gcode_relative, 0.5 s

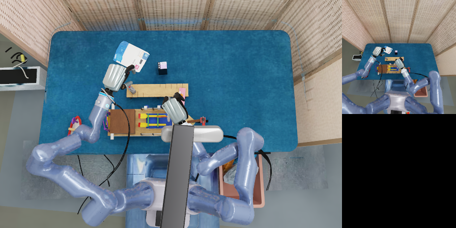R 414 5 292, 50 -2 -86, 55 78 30, 11, tips -32 88 127, -29 123 128, -28 83 92, -42 84 79, -72 98 93. L 501 197 331, 19 -65 -74, 87 -23 43, 31, tips 17 79 124, 15 134 127, 15 85 84, 29 85 71, 58 99 87. Camera 167 9 1422, 17 1 -99, 6 -100 0

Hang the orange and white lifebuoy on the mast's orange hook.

T1 G91 G1 X-50.4 Y95.9 Z0.9 A-14.0 B-13.9 C20.7 S0.0
T2 G91 G1 X0.0 Y0.0 Z0.0 A0.0 B0.0 C0.0 S33.9
